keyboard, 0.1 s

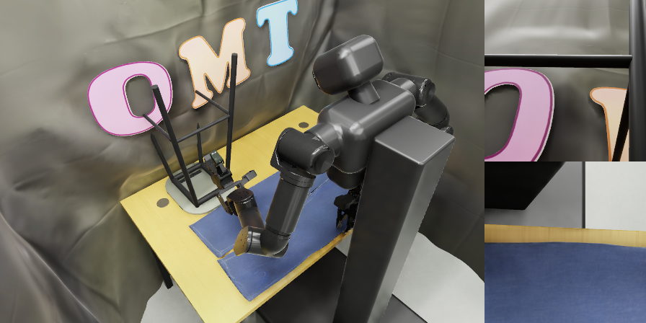R 327 1179 904, -31 92 -25, -61 1 79, 26. L -184 872 1042, -43 -71 56, -43 71 56, 69. Camera 1208, -4 66 75, 100 7 0

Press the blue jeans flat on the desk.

R> d3 r10 w4
